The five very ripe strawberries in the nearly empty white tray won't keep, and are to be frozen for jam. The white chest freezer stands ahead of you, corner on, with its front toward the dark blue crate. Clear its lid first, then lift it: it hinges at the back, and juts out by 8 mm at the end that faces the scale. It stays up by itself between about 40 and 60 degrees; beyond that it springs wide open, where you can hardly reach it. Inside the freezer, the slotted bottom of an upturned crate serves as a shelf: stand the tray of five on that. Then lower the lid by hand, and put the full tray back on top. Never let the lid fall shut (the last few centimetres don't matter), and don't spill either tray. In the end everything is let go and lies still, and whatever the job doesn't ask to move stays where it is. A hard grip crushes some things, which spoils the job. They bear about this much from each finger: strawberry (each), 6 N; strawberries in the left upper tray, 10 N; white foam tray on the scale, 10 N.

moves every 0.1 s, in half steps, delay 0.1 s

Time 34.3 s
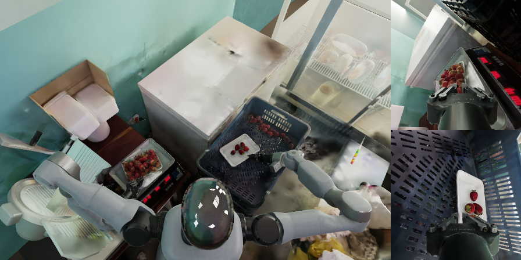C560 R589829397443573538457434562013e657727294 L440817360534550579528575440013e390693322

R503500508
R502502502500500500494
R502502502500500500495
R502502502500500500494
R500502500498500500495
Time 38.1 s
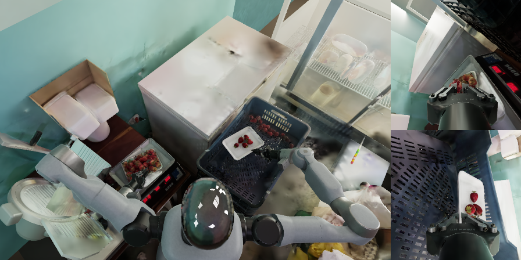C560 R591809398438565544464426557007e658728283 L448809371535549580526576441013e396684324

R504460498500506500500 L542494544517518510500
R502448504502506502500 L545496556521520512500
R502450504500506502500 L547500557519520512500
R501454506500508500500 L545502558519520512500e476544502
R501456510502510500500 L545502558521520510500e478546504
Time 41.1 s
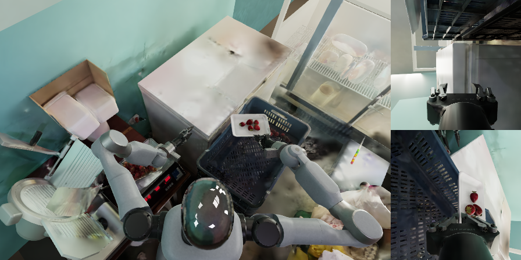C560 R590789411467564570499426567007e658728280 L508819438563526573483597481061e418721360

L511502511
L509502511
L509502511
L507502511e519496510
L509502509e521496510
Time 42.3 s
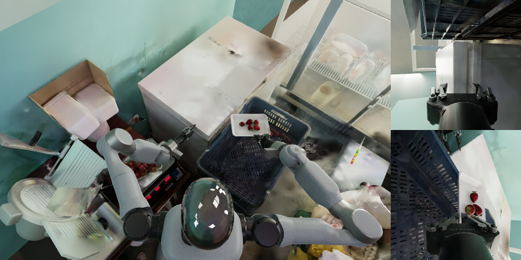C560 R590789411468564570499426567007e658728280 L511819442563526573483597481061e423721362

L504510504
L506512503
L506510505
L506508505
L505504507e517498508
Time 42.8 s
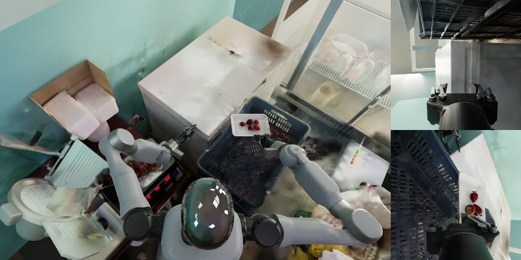C560 R590789411468564570499426567007e658728280 L512821443563526573482597481061e424723363

L505502507e519496508
L505500507
L503498508
L505498507
L507498507
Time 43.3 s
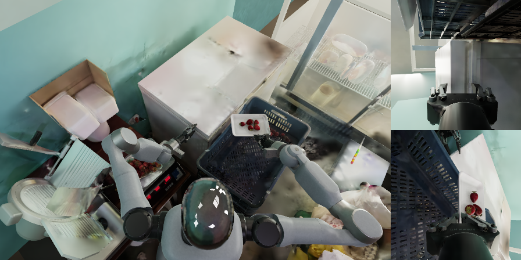C560 R590789412468564570499426567007e658728280 L513822445563526573482597481061e427723365

L507496507
L507496507e518494506
L509496509e519492508
L500500500
L500500500500500500500
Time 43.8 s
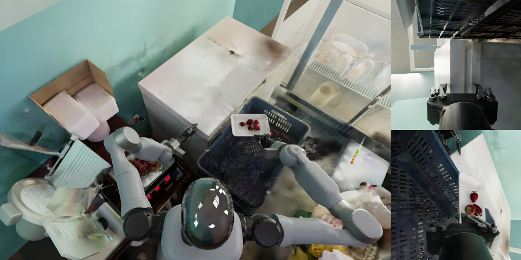C560 R590789412468564570499426567007e658728280 L514823446562527573482596480062e429722365

hold
hold
hold
hold
L498496496
L495492491502500498500
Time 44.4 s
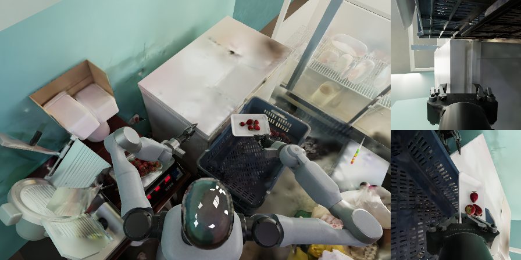C560 R590789412468564570499426567007e658728280 L514822446562527573482596480062e430722365

L495496493502500498494
L496502496500500500494
L498504498500500502489
L498504498500500502489
L498502498500500500489
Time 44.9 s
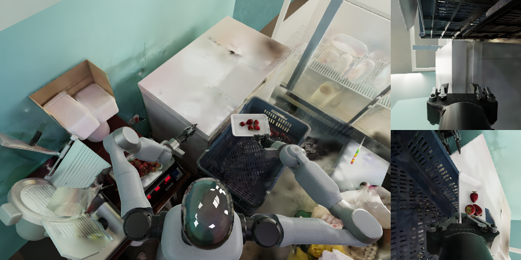C560 R590789412468564570499426567007e658728280 L514822445563526574483597481053e429721365

L498500498500500500489
L498500498500500500494
L500500500500500500494
L500500500500500500494
L498500498500500500504
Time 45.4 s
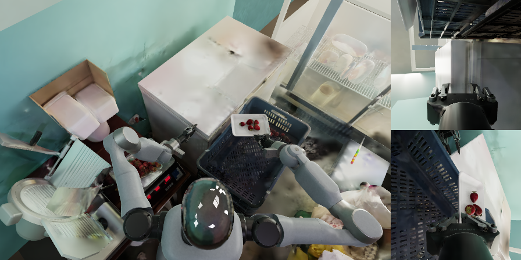C560 R590789412468564570499426567007e658728280 L513822445562526574482597481052e429721365

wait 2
L502498502500500498490
L504496504
L505484509496500496490
L509474513496500496490
L510458517497500494490
L512442521497500490490
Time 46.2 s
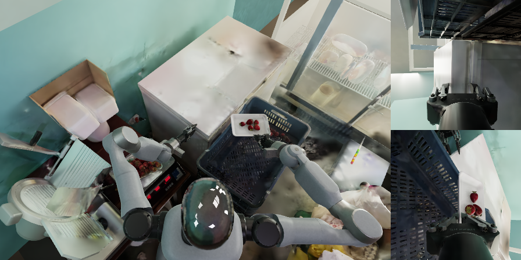C560 R590789412468564570499426567007e658728280 L513822445563529572483596477052e428720365

L512420525497500486490
L512402527499500486490
L507392529499500484490
L505390529499500484490
L503390530501498484490
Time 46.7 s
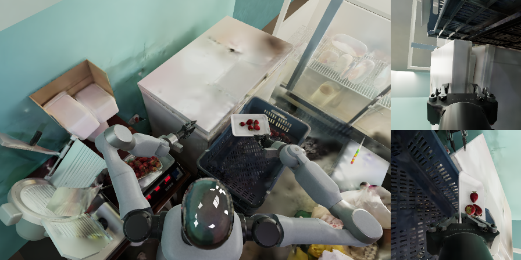C560 R590789412468564570499426567007e658728280 L513812445565531569489594468053e423712361

L499390532501498484490e461466470
L497388534501498484490e457470468
L495388534502498482490
L493390535501498484490
L491388537499496484490
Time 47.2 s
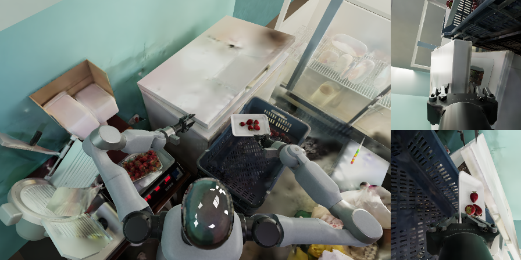C560 R590789412468564570499426567007e658728280 L511797447568530567498592461053e415705355

L486390539501496484490
L484390539501496484490
L482390541501498484490e465486467
L480390542501498484490e465490467
L478394542501496484490
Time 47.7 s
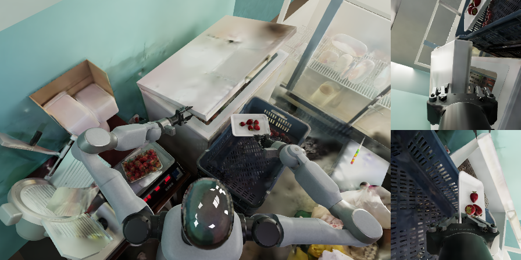C560 R590789412468564570499426567007e658728280 L507782450570529565506588454053e408700348

L474392544501496484490
L472392546501496484490
L469394547501494484490
L466396547501494486490
L463396549501494486490
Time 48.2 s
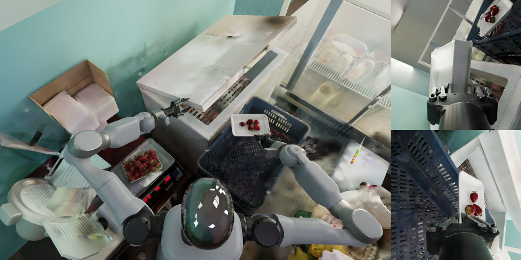C560 R590789412468564570499426567007e658728280 L503769454573528562514584447053e403698342

L461396551501494484490e478502480
L459398550501494486490e480506482
L455400552501494486490
L453402552501494486490
L451404554501492486490
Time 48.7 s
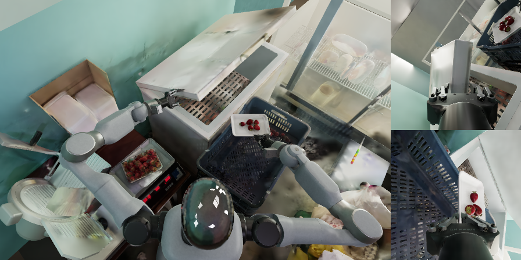C560 R590789412468564570499426567007e658728280 L497755459576526560521578441053e400698339

L449404554499492486490
L445406555499492486490
L443408557499492486490
L443414555501492486490
L441416555501492486490
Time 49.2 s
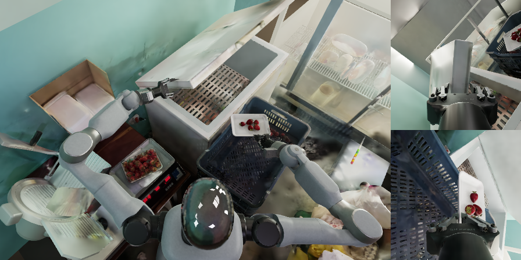C560 R590789412468564570499426567007e658728280 L490742465578523558527571435053e399697338

L445426553499492488490
L447432549499490490490
L452442544501490492490e499512506
L458452538501492492490e499514506
L465460533501494492490
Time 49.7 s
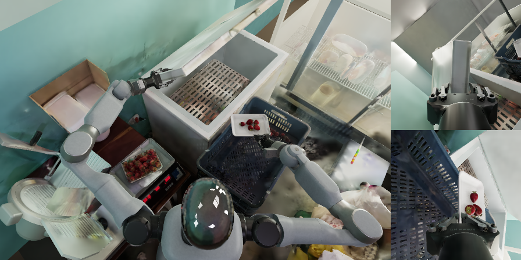C560 R590789412468564570499426567007e658728280 L482731471579520558533566433052e400699340

L469468529501494494490
L476476524502494496490
L480482518502494498490
L484486517502494498490
L485486515502494498490
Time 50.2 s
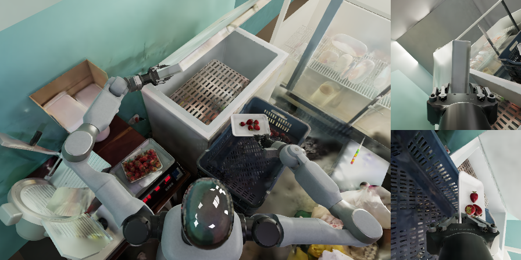C560 R590789412468564570499426567007e658728282 L479728474579519559535565432052e400700340

L485486515502494498490
L485486515502494498490
L485486515502494498490
L485486515502494498490
R478494518 L495494508502498498490
R456490536 L504502498500500500490
R444486545 L506502499500500500514
R446486545 L506504501500500500512
R448486545 L506504501500500500509
R448488545 L504504500
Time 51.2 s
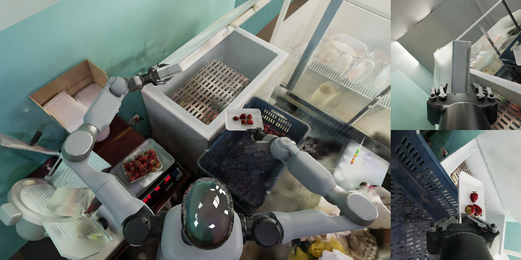C560 R579786420468564570500426567007e656723296 L480728474579518559536565433062e400700341

R449492550500502500500 L506506501
R449494550500504500500 L506506503
R451498552500504500500 L506506505
R451500552500504500500 L503502506
R453502554500504498500 L505500507
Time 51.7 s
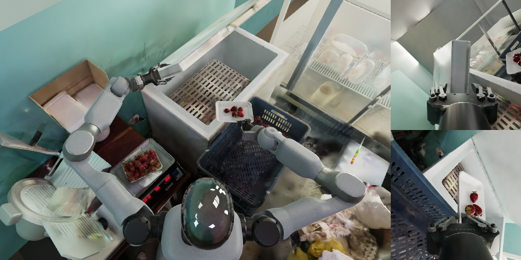C560 R567785433470564571502426567007e650719314 L481728474579518559535565433062e401700341

R453502554502504498500 L505502507
R455502554502504500500 L505504507
R455504552500506500500 L503504506
R455504554e452486564 L504502504
R451504554500504500500e450484562 L504502504
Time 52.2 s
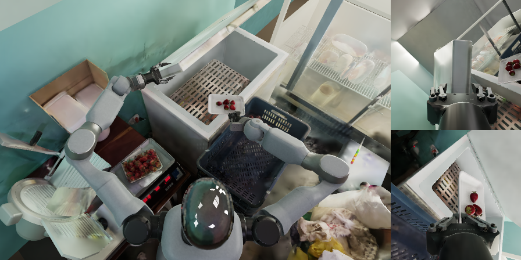C560 R555786446473564572505426567007e641717331 L482728476579518559536565433062e402700343

R459510554500506500500 L506502505
R459514554 L506504505
R459526550500504500500 L504504504
R461528551e443498551 L502504504
R461534549498502500500e441496549 L502502504
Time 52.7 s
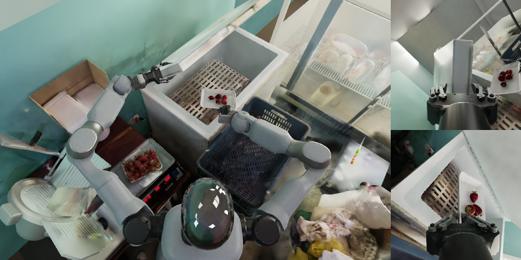C560 R544790458475564573507426567007e628717345 L483728477579518559536565433062e403700343

R467536549496502498500
R469540547
R472550542496500502500
R474552540
R476552540496502500500e443512533
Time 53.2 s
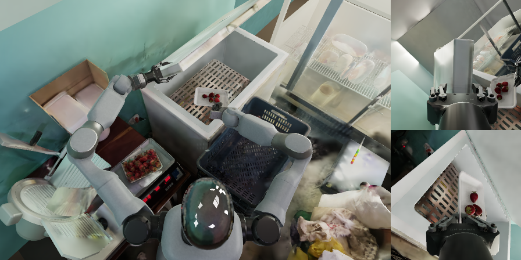C560 R535801469476566571508428569007e615720356 L483728477579518559536565433062e403700344

R472552538496502500500e439510532
R474550540496500498500
R478552542
R478556540496500500500
R479558536
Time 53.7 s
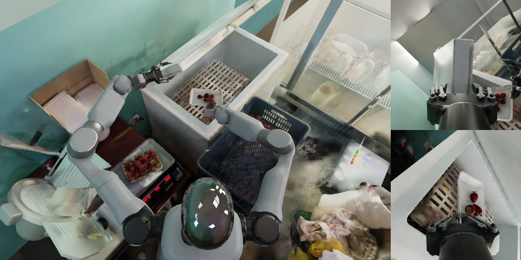C560 R527814478476568569508430571007e600726363 L483729477579518559536565433062e403700344

R481556534496502500500
R483562529494502499500e436534516
R486564525494500501500e437536512
R496568518492500499500
R501570512492502499500
